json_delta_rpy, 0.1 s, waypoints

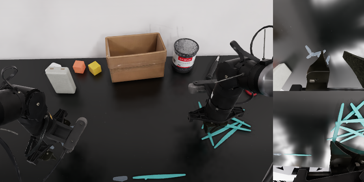R 300 -178 50, -8 0 -100, 11 -99 -1, 6. L 251 248 47, 1 0 -100, -95 32 -1, 60. Camera 22 29 593, 61 0 -79, -1 -100 -1

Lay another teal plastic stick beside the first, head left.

{"right": {"position": {"x": -2.5, "y": 6.9, "z": 7.8}, "rotation": {"roll": -0.6, "pitch": -0.9, "yaw": 8.0}, "grip": 0.00}, "left": {"position": {"x": 9.0, "y": 20.0, "z": 4.4}, "rotation": {"roll": 0.0, "pitch": 0.0, "yaw": -2.9}}}
